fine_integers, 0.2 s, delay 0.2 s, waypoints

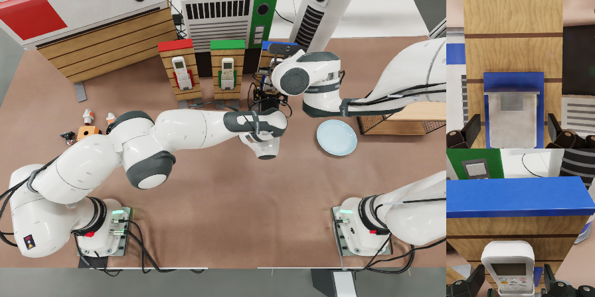R 547 -182 245, 71 -9 -70, -13 -99 0, 76. L 543 -180 167, 99 -11 -6, 11 99 1, 84. Camera -53 22 929, 36 1 -93, 0 -100 -1
54652,-18199,24521,28503,-1860,11959,7551,54299,-18045,16683,947,16289,-814,8396

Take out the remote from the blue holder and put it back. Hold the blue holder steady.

54401,-18182,24723,28426,-1824,12010,7601,54109,-18033,16877,961,16296,-813,8389
